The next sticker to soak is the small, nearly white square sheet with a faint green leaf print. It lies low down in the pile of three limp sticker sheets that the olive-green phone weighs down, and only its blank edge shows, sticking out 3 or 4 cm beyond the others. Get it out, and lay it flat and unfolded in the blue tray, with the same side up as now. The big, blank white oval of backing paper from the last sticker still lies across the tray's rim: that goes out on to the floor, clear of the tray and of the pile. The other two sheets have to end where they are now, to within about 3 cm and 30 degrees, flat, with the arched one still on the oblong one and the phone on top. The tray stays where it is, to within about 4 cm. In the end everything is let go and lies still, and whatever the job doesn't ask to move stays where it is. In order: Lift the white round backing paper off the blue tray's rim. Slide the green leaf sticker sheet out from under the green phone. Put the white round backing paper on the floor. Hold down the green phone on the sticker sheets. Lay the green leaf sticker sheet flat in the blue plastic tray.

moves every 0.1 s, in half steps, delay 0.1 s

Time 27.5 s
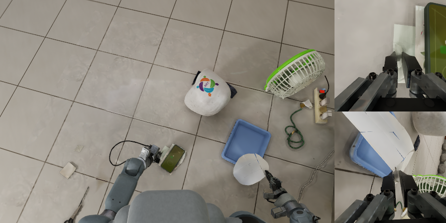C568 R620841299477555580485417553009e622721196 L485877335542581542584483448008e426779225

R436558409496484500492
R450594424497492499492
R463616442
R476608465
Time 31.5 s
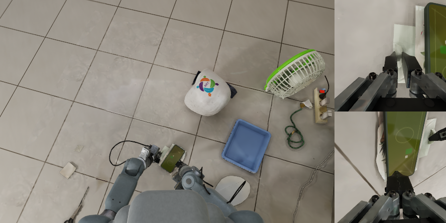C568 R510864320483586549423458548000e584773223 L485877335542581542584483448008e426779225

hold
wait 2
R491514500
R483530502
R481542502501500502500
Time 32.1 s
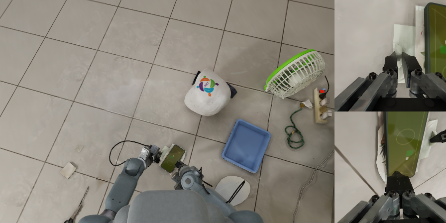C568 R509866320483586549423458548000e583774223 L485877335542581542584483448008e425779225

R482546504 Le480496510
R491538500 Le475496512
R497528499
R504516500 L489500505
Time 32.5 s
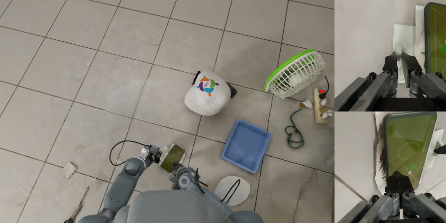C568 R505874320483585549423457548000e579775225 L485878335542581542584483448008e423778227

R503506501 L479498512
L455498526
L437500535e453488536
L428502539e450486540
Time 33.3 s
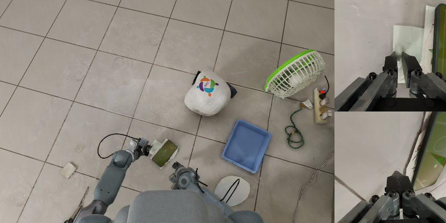C568 R505874320483586549423458548000e578776227 L469877345542580542584483448008e414776235

R440468536503500501520 L484502503
R419480548501500502516 L496502500
R414494553500500500505 L496502500
R435500540e457510563 L496502500
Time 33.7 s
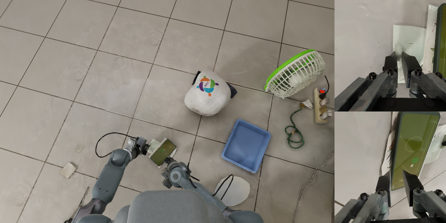C568 R495869326483585550424457548019e572778231 L467877346542580542584483448008e413775236

R459502525e483502553 L496502500
R488504512 L496502500
R495502504 L497502499e489496505
hold
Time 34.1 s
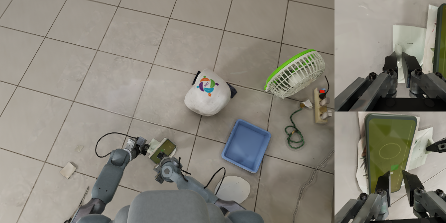C568 R485869332483585550423457548020e565779241 L466877346542580542584483448008e413775236

hold
hold
hold
hold
R520498486500500500495 L506494495
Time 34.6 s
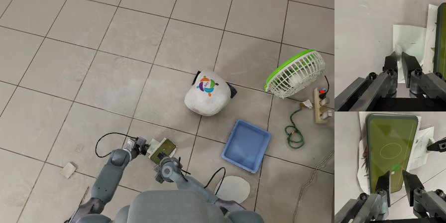C568 R485869332483585550423457548020e566779240 L466877346542581542584483448008e412775237

R540498472500500500495 L514490491
R569498451500500500489 L522490485
R585494441500500500492e592472455 L529494482
R577496447500500500488e580472463 L525498483
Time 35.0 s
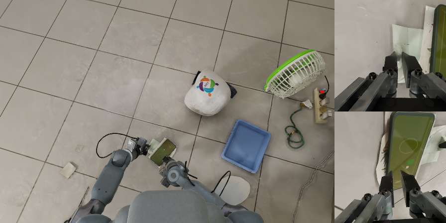C568 R493868328483585550423457547013e573778236 L467876346541581542584484449008e412775235

R551494459500498500493 L519500489
R523494478 L510500493
R508496494 L511500495
L511500495
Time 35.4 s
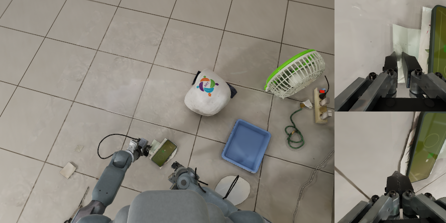C568 R505868319483586549423458548000e585773231 L469875344541581542584484449008e412775234

L509500496
L505500496
hold
hold
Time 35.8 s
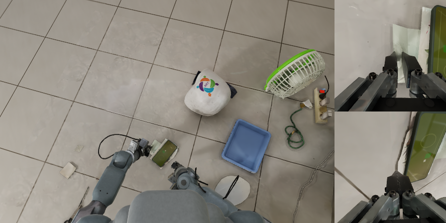C568 R504868319483585549423457548000e585773231 L470875344542581542584483448008e413775234

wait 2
L515500490
L528500480
L540502472
L542502468
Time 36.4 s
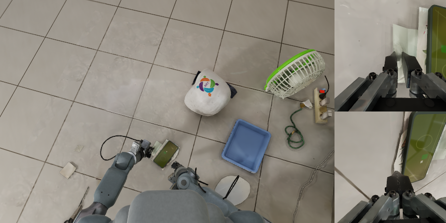C568 R505868319483585549423457548000e585773231 L473875342542581542584483449008e413775233

L539500470
L536498474
L518498487e497498495
L507498497e493498503
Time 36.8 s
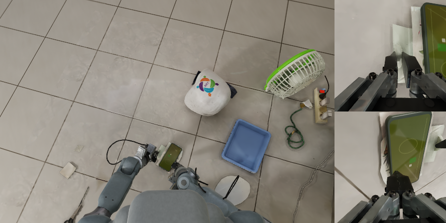C568 R505868319483585549423457548000e585773231 L481876336542581541584482449008e416776228

L495500503
L492498506
L492498506
L494498505
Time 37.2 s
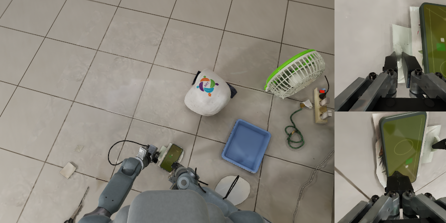C568 R505868319483585549423457548000e585773231 L482876335542581541584482448008e416776228

L495500504
L497500504
hold
hold
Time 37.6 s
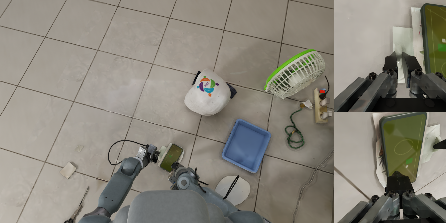C568 R505868319483585549423457548000e585773231 L482876335542581541584483448008e416776228

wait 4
R497514508
R493528517
R494530514
R495528509
R498524501
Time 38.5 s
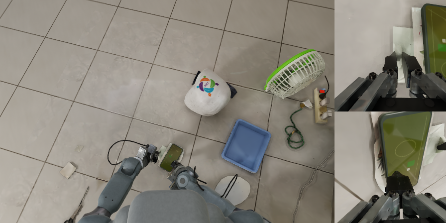C568 R504872322483585550423457547000e582775232 L481876335542581542584483448008e416776228

R497522499
R497512499
R498504501
hold
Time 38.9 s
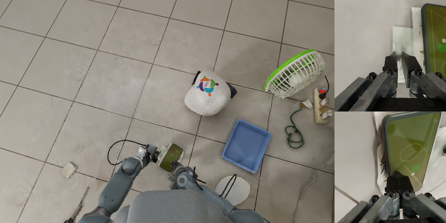C568 R504875322483585549423457547000e581775233 L481876335542581542584483448008e416776229

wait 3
R497504499
R499504498
R499504498 L493500503
R501504497 L486502509
R501504497 L481502511
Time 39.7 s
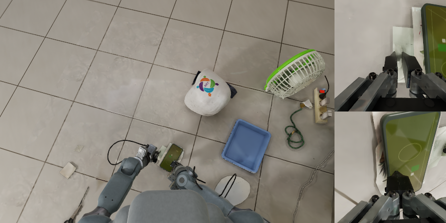C568 R503875322483585550423457547000e581775233 L481876336542581541584483448008e415776229

R503504496 L477502513e481494516
R502504495 L483500511e483494515
R502504495 L488502508
R503504496
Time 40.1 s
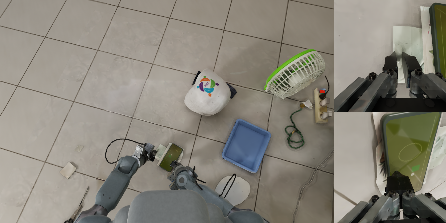C568 R503875322483585550423457547000e580775233 L478876337542581542584483448008e413775231

R503502496
R503502496
R501502497
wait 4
L485500510
L469500519
L445500533
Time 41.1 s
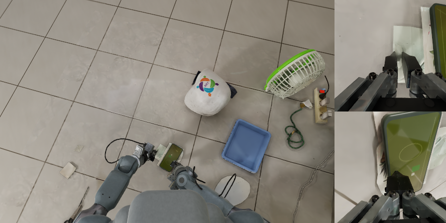C568 R503875322483585550423457547000e580775233 L478876338543581541584482448008e413775232

L431502540
L444504532
L456504524
R491480504 L478502510
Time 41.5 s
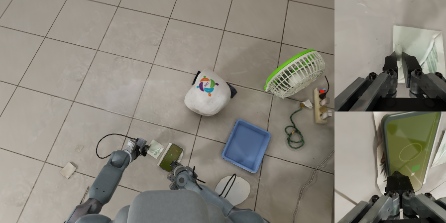C568 R503875322483585550423457547000e580775233 L465876345542581542584483448008e408773237

R480460510 L492500502
R430456539504498503520 L505500496
R385460569504498505520 L505502496e491496504
R393470568504498505516 L505502496e489494505
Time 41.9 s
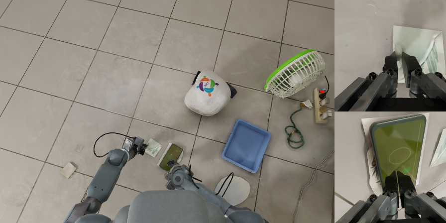C568 R496872324484587547422459548009e576777236 L463876347542581542584483449008e407773238

R427482556505500502505 L500502496
R468490531e482502536
R484488521e501498526
R498488519
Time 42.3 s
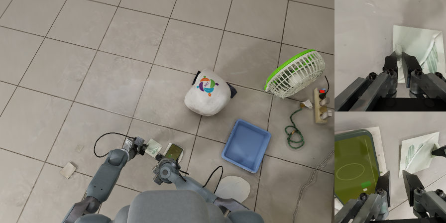C568 R483870330483586548423458548020e566779243 L463877346542581542584483448008e406772239

R494486516
R494486516
R494486516
R497490512
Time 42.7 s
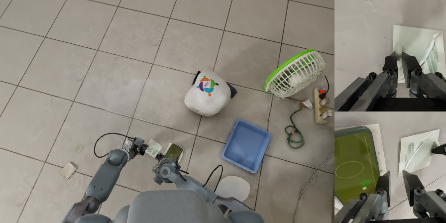C568 R483870331483586548422458547020e566779245 L463877346542581541584483448008e406772239

R499494507
R500496504
R499496503
hold
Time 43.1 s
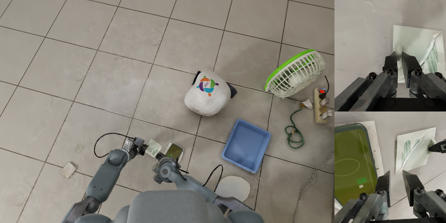C568 R483869332483585549423457547020e566779245 L463877346542581542584483448008e406772239

hold
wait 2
R493512508 L500498500500500500514
R485524514 L500496500500500500512
R479534517498502501500 L495482503500500500509
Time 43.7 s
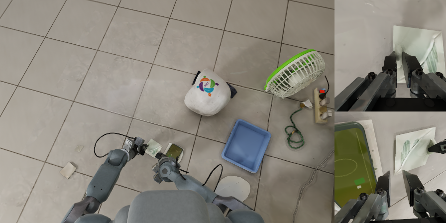C568 R483870333483585550423457547020e566779245 L463876346542581542584483448010e406772239

R481540516498504501500e473498535 L489470505
R489536510e485496534 L471442518
R497528504 L457418525
R496516497499498498480 L445408538
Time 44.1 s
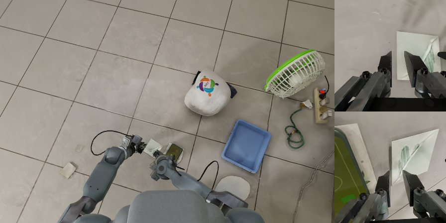C568 R479876336483585550424457549020e561779251 L459868348542581541584483449018e401769238

R496508497499500498480 L444410540e444462518
R498504496500500500489 L459432531e454466520
R498502496500500500492e510494522 L472456520
R498502496500500500492e510494522 L495484504
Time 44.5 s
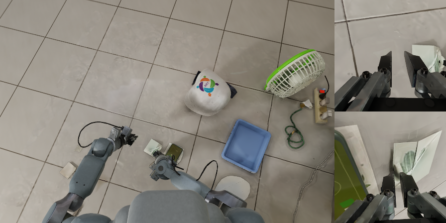C568 R479878336484585550424457549009e560779252 L449853355542581542584483449018e392763240

R498500501499498498492 L498496501
R500502496
R498502496
hold
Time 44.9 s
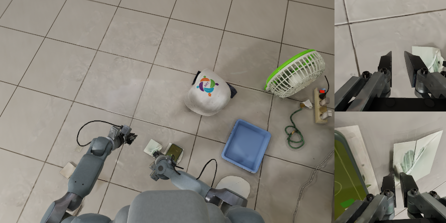C568 R479878336484585549424457549009e561778254 L448852355542581542584483448018e391763241

hold
hold
hold
hold
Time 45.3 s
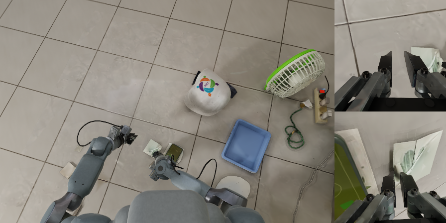C568 R478878336484586549424457549009e561778254 L449851355542580542584483448018e391763241

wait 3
R502480499
R502460499
R494428501
R492408502
R496390506e546484522
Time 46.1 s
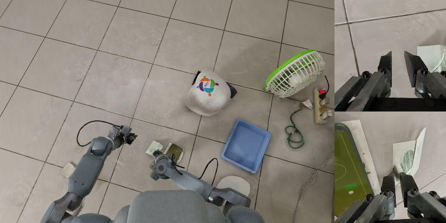C568 R480869335485586548424459550009e565777255 L448852355542581542584483448018e391763241

R504382509e550482529
R536396520
R563414520503496501492
R606452531500496496492
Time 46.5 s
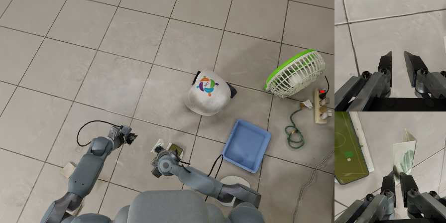C568 R486850337485586548423459549009e576773258 L448852355542581542584483448018e391763241

R618474536498496496492
R632490538497498495492
R630492539500498496492
R630492539500498496492
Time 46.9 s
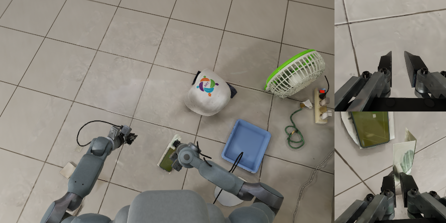C568 R511846343486588546421463548009e594765258 L448852355542581542584483448018e391763241

R633494536497498495492
R632492538499498494492
R635494539499498494492
R635496535497498493492
